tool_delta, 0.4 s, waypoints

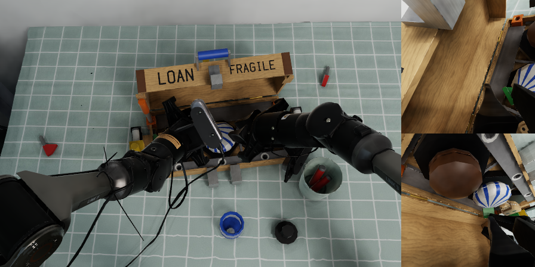R 53 752 311, -58 77 27, -53 -11 -84, 23. L -18 772 352, 43 56 71, 44 55 -71, 30. Camera 849, -3 93 38, 100 3 0

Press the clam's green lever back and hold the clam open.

R500500500499501500499 L496503502499501500499
